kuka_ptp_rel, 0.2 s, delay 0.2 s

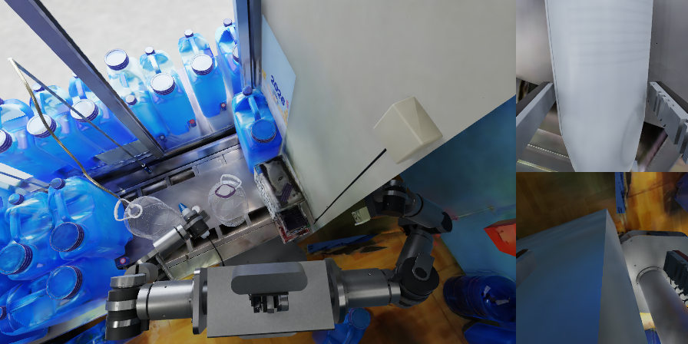R joints 157 -49 37 118 83 -116 -21, 302 -438 365, 2 0 -100, -100 -2 -2, 78. L joints -94 -81 144 -90 -6 91 -93, 301 343 43, -2 10 -100, 63 -77 -9, 56. Camera 70 20 1469, 35 -1 -94, -6 -100 -1

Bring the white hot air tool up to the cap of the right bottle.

L: PTP_REL {A1 -0.07, A2 0.12, A3 -0.05, A4 -1.28, A5 -0.12, A6 1.22, A7 -0.05}
L: GRIP(67.9)
